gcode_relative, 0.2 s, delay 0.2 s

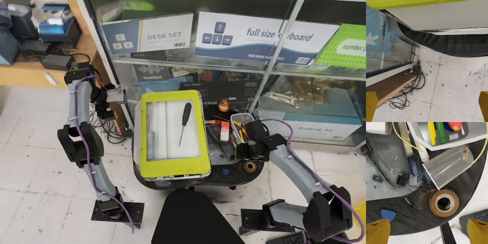R 243 -235 120, 29 -2 -96, -2 -100 1, 69. L 401 358 211, 23 -33 -91, -97 -14 -20, 93. Camera -154 29 995, 53 3 -85, 5 -100 0

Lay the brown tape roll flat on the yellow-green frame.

T1 G91 G1 X-1.4 Y-4.5 Z-7.0 A0.3 B-0.1 C0.0 S70.1
T2 G91 G1 X0.0 Y0.0 Z0.0 A0.0 B0.0 C0.0 S93.0
